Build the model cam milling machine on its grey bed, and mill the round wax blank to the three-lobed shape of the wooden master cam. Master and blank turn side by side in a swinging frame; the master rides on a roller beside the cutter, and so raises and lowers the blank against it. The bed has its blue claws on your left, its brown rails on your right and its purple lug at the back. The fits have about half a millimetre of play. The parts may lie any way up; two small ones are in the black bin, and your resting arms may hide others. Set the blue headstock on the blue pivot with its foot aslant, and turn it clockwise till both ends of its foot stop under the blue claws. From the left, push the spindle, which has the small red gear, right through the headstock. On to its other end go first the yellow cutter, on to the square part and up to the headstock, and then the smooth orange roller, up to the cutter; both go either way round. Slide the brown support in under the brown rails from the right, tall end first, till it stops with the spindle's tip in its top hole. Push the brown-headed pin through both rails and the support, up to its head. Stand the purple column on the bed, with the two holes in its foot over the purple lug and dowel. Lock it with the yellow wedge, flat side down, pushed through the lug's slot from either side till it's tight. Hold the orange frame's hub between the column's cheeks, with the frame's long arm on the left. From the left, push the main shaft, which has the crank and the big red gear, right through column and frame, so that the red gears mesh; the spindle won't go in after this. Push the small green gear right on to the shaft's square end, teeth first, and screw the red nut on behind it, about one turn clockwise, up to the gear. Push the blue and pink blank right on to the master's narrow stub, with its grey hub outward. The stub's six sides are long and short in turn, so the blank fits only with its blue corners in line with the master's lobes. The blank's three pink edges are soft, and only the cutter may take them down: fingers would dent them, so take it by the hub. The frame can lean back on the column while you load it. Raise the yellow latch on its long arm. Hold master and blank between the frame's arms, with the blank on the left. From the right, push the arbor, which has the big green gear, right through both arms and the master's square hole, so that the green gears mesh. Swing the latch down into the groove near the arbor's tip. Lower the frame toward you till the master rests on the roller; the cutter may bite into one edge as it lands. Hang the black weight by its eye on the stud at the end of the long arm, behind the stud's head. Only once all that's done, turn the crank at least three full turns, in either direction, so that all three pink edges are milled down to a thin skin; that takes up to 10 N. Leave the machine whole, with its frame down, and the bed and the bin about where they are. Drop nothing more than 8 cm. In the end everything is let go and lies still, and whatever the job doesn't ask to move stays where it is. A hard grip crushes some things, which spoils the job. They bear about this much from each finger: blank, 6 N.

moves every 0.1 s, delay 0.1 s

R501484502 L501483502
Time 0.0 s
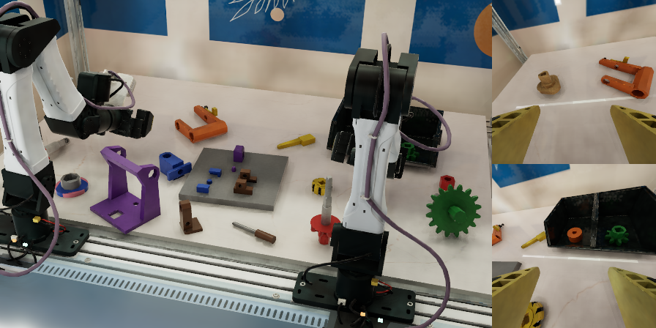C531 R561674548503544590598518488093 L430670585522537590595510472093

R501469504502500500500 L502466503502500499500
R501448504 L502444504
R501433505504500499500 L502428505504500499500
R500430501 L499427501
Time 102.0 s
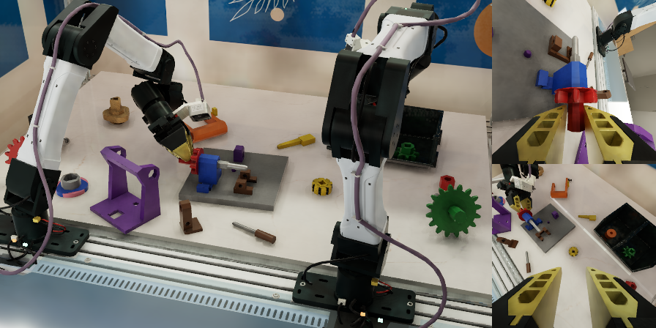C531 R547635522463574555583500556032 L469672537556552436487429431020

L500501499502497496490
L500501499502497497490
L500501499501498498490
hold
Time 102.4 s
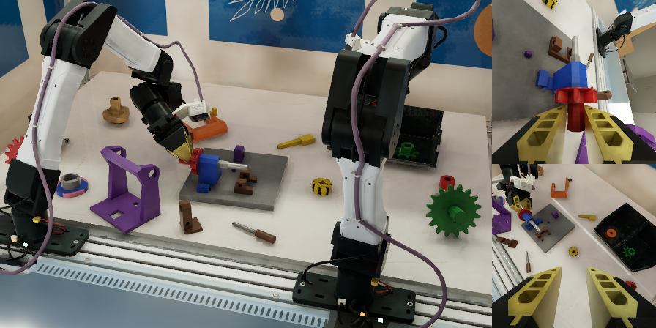C531 R547635522463574555583500556032 L469673536558552437487430430020

hold
R501506502496503503540
R501512505491506506540
R501514506488508507523
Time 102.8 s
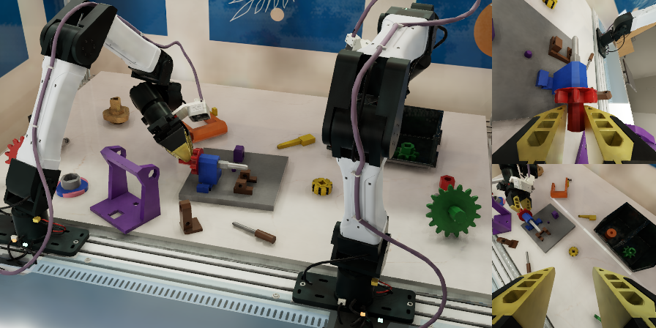C531 R547636522462575555584502555060 L469673536558552437487430430020

R502512506488509506500
R501509506488510506500
R501509505486511507500
R501512505483514508500
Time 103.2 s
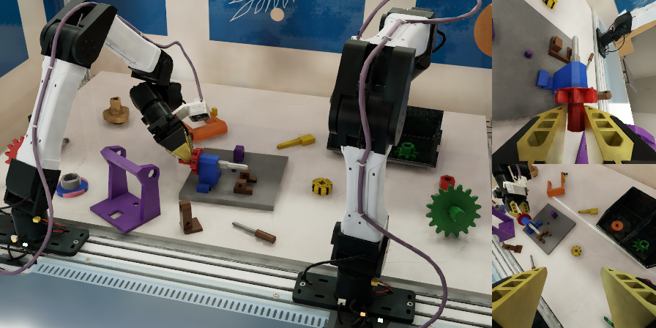C531 R548639526460577549587516546073 L469673536558552437487430430020

R501515503481515509500
R500516502479516509500 L500501500501499498490
R501516502479516509500 L500501500501499497490
R500517501478517508500
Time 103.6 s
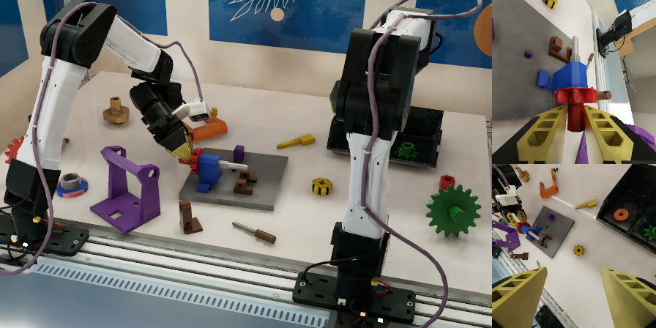C531 R548643529458580542590531530073 L469673536558552437487430430020

R500518500478517508500 L500501500501499498490
R499518500477517507500
R499518500477517507500 L500501500501499498490
R499519500476517506500 L500501499
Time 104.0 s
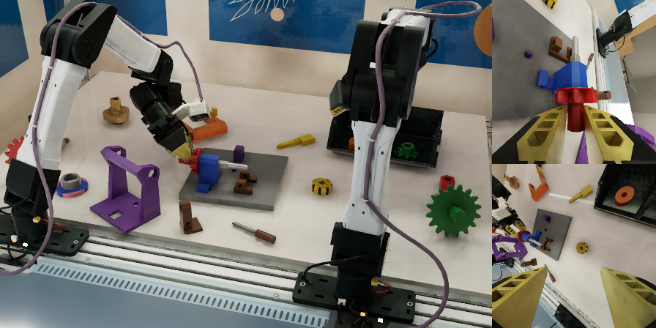C531 R548648532456583534590543510073 L469673536558552437487430430020

R499519498476517506500 L500501500501499498490
R499520497476517505500 L500501500
R498520496475517505500 L500501499
R498520496475517504500 L500501500501499497490
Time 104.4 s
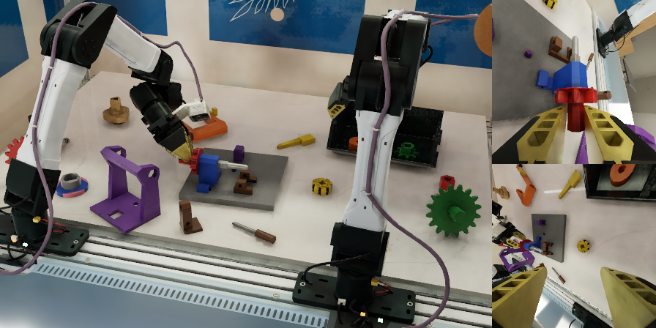C531 R548652534455585526587549490073 L469673536558552437487430430020

R498520496475517503500 L500501499
R497521494474518502500 L500501499
R497521493474517502500
R497522493474517501500
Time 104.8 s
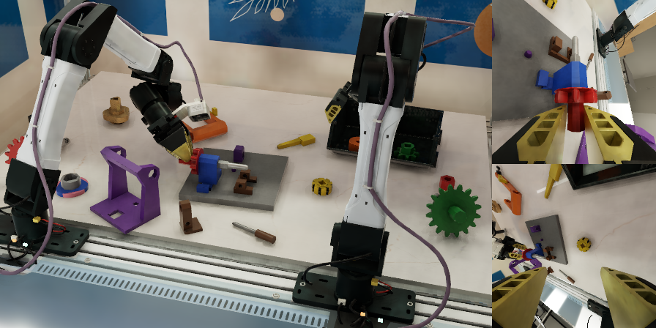C531 R547658537454587516579549464073 L469673536558552437487430430020

R498522492473517501500
R497522491473517500500
R497522490473517499500 L500501500501499498490
R496523489472517499500
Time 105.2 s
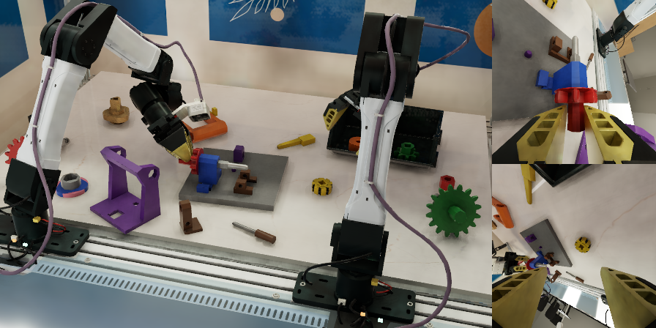C531 R546664539453588508571543445073 L469673536558552437487430430020

R496523488472517498500
R496524487472517497500 L500501500501499498490
R496523486472516497500
R497516485477511497500
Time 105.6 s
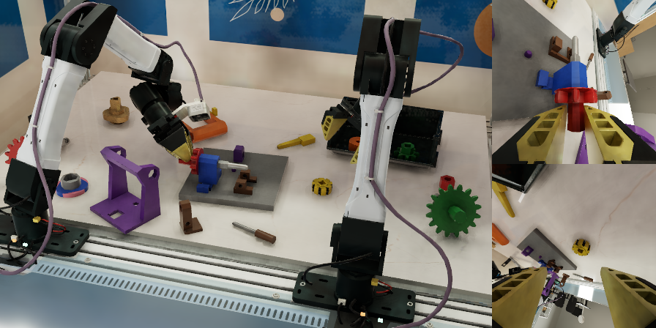C531 R545671540453588497559529424073 L469673536558552437487430430020

R497515485479510497500
R497513483480508496500
R497514483480507496500
R497514483480506496500
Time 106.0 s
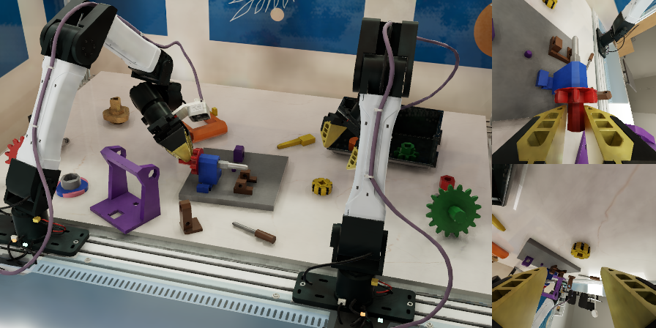C531 R544675540453588492552521417073 L469673536558552437487430430020

R498511482483504497500
R498508483483506497500
R499507483481508497500
R497508484483508497500
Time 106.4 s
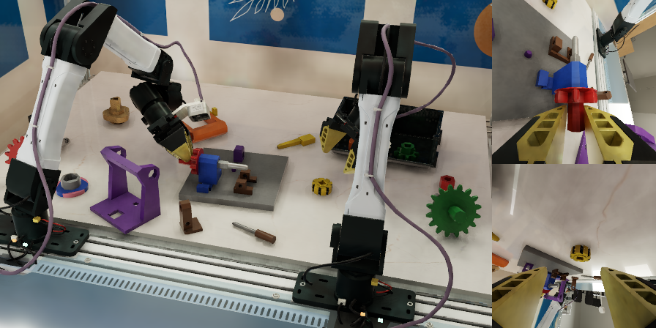C531 R544677541453587489545513412073 L469673536558552437487430430020

R494509483486507498500
R494507482488504498500
R495507482489502499500
R497505484491500499500
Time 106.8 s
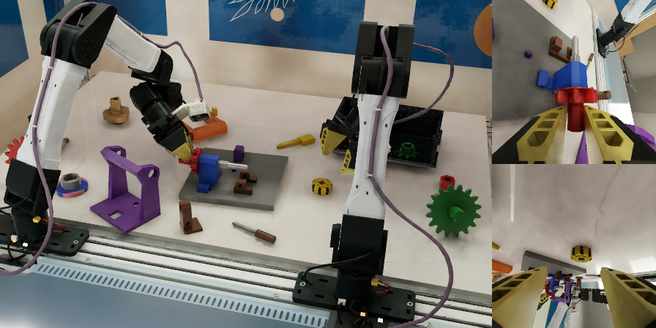C531 R543678541453587487540508409073 L469673536558552437487430430020

R497505484492500499500
R497505484492499499500
R497505484492499499500
R498504486493499499500
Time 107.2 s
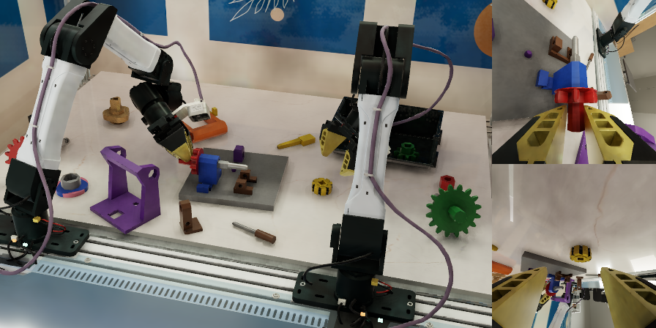C531 R543679540453587486539507408073 L469673536558552437487430430020

R499503487494499499500
R500502489494500499500
R501500492496500499500
R500500495
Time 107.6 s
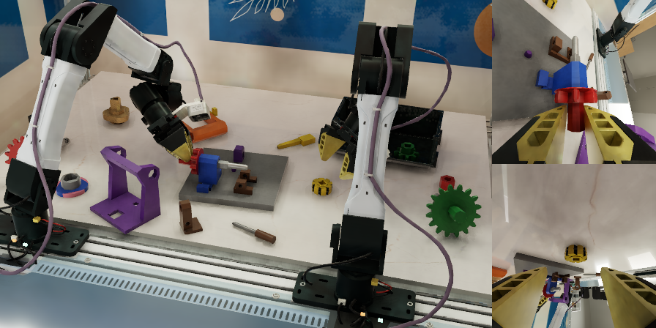C531 R542680537453587482540502408073 L469673536558552437487430430020

R500500498
hold
hold
hold
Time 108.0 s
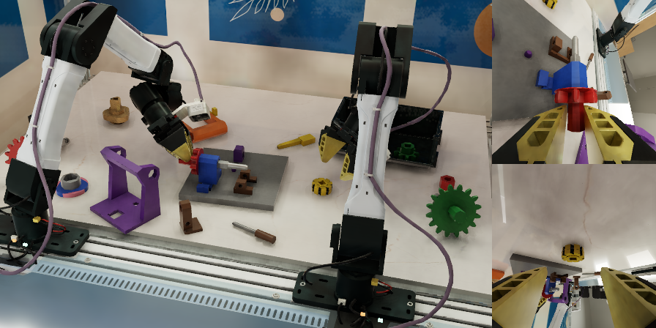C531 R542680536454586480540501408073 L469673536558552437487430430020

hold
R498502500
R497505500
R495508499
R494510502
R494512504503501500500
R494513507505501499500
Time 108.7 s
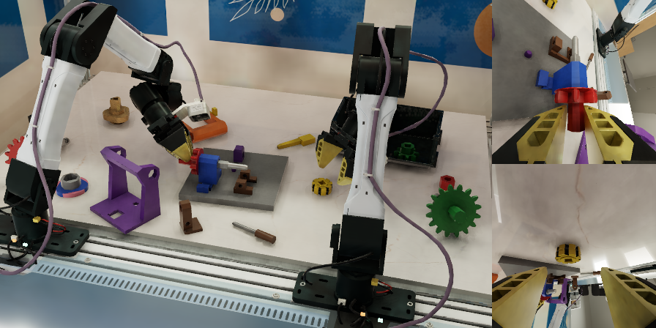C531 R540682533454585477540497409073 L469673536558552437487430430020

R495514507505501500500
R495512508505501500500
R497509510506501500500
R497509510505501500500
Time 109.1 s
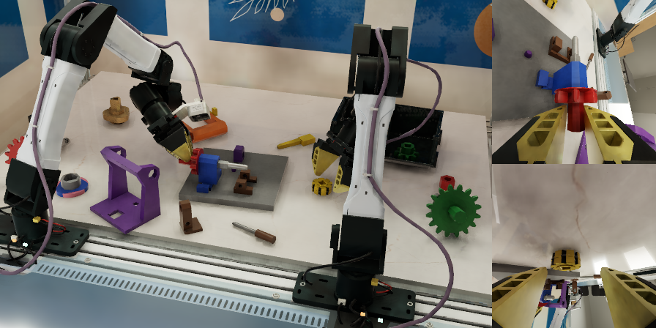C531 R539686532454586476540496409073 L469673536558552437487430430020

R496509509505501500500
R496510508505501500500
R496510507505501501500
R496509509505501501500
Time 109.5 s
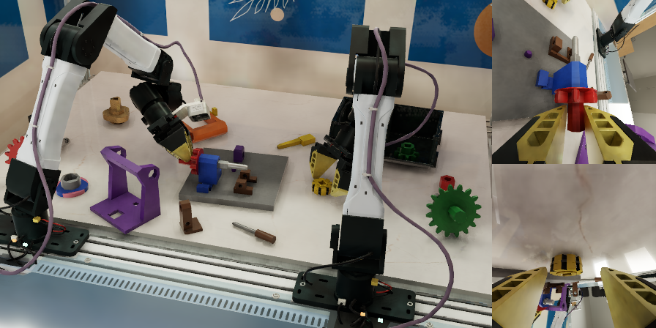C531 R538688532455586477540496409073 L469673536558552437487430430020

R497506510506501501500
R497504510505501501500
R498503509505501501500
R499501509505501501500
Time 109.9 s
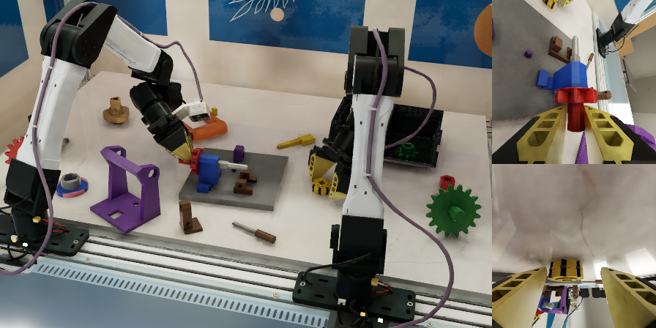C531 R537689532455586477540497408073 L469673536558552437487430430020

R499501509505501501500
R499501509504501501500
R498500508504501501500
R498499506503501501500
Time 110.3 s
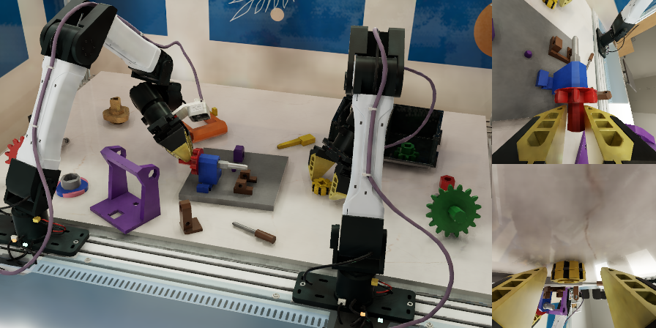C531 R537690533455587479540499408073 L469673536558552437487430430020

R498499504
R498498502
R498498501
R499498500
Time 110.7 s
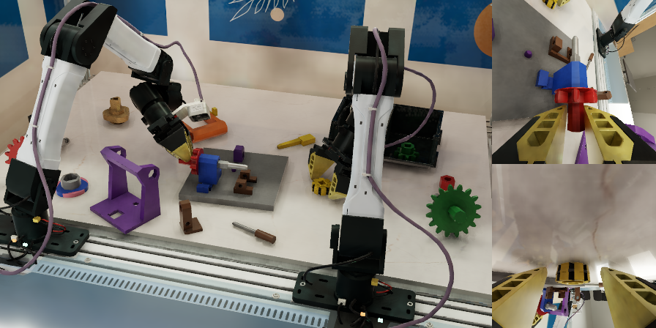C531 R537690534454587481539500408073 L469673536558552437487430430020

hold
hold
hold
R500500499500500500460
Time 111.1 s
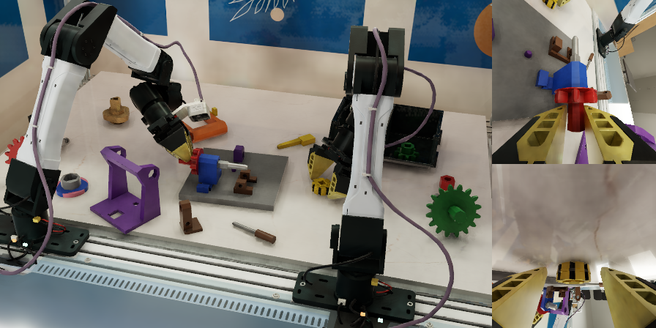C531 R537690534454587481539501408073 L469673536558552437487430430020

R501502499499500499460
R501502499499500499460
R501502500499500499460
R502489501500500499460
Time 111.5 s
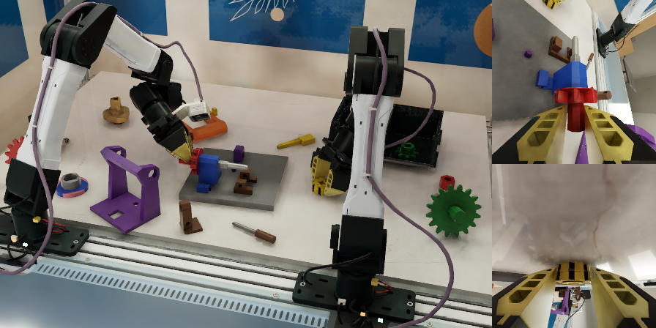C531 R537690534454587481539500408043 L469673536558552437487430430020

R502477502500500499460
R501471501
R501466501
R500472499
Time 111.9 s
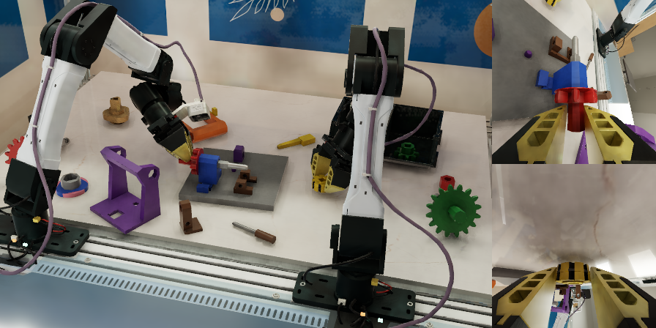C531 R537688535454587481539500408043 L469673536558552437487430430020

R501478498
R501483498
R501486499
R501486500
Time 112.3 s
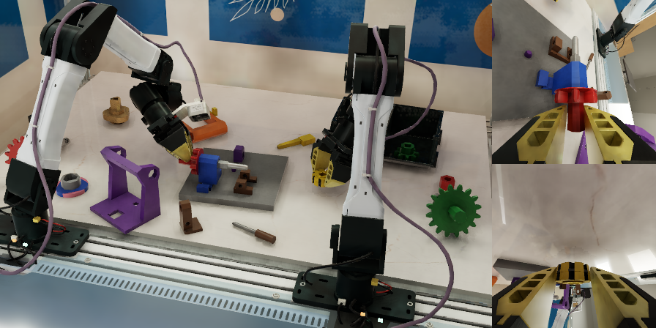C531 R536685534454586480539500408043 L469673536558552437487430430020

R501486500
R501487501
R501491500
R501496500
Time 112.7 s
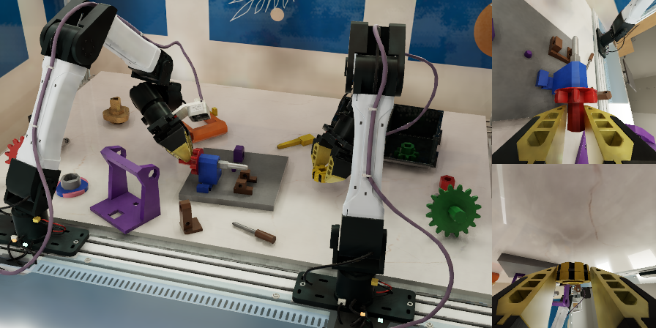C531 R537681535454587481539501408043 L469673536558552437487430430020

hold
R501502500
R501503500
R501503500
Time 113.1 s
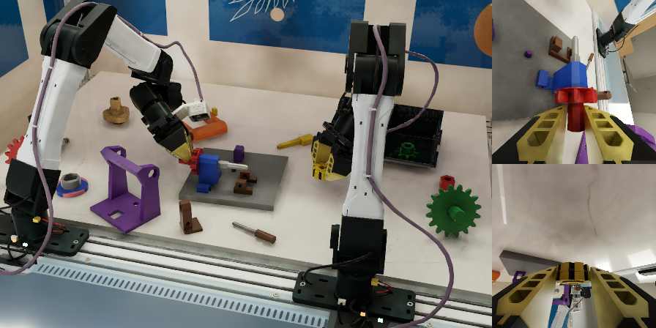C531 R537681534454587481539500408043 L469673536558552437487430430020

R501502500
R502502500
R501502500
R501502500
R501502500
R501502500
R501502500
R501502501
R500502501
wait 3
R498505500504496502490
R497509500507492503490
R494508500509489505490
R492504500510488506490
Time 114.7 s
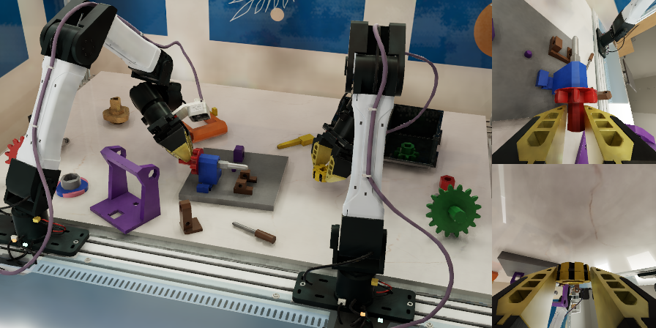C531 R537682534455587481541502409043 L469673536558552437487430430020

R490499503513486507490
R488496503515485508490
R485492504517483510490
R483489505519482511490
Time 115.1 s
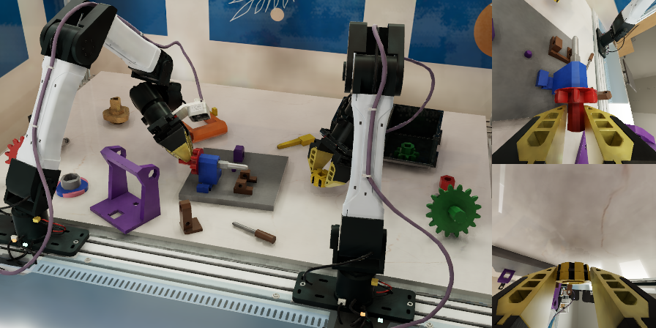C531 R535684534454587482552510415043 L469673536558552437487430430020

R482487506521481512490
R482488505522480512490
R482488506522479512490
R482488506523479512490
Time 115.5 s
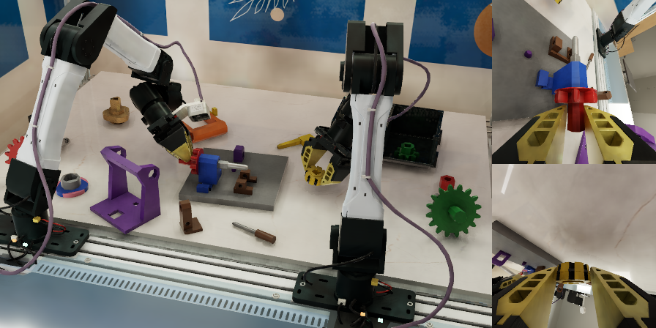C531 R532682534450586487566528430043 L469673536558552437487430430020

R481487506523479511490
R481487506523479511490
R481486507524479511490
R482487507525479512490
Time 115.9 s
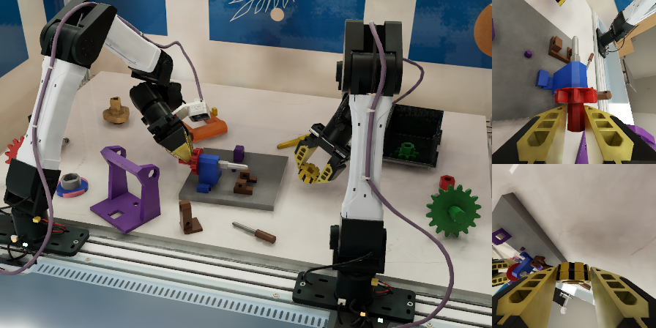C531 R528681535447584492575542450043 L469673536558552437487430430020

R482487505525479511490
R482486505525479511490
R481486506525479511490
R481486506526479511490
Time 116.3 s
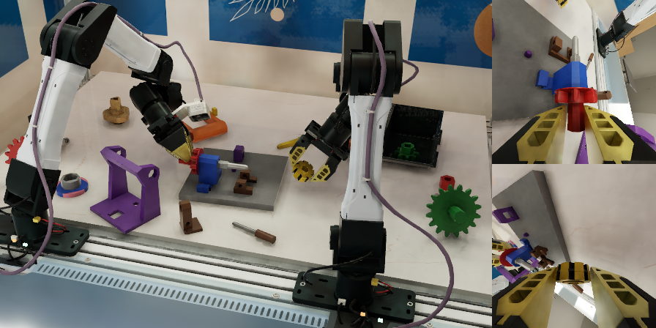C531 R525679534443582496580554473043 L469673536558552437487430430020

R481487506526480511490
R481487505526480511490
R481487506527480511490
R481488506527479511490
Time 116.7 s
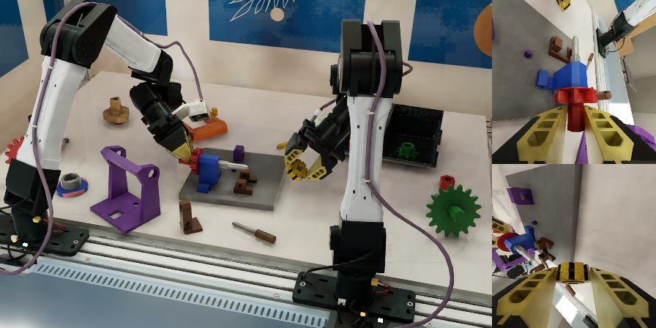C531 R522679534440580499580560494043 L469673536558552437487430430020

R482489506528479510490
R482489506528480510490
R482489505528480510490
R482488506529480510490
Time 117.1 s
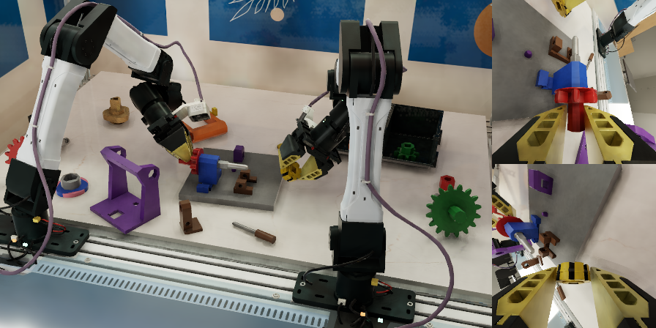C531 R518679533436577502575563519043 L469673536558552437487430430020

R481488506529480510490
R481489505529480510490
R481488504530480511490
R482488504530480511490
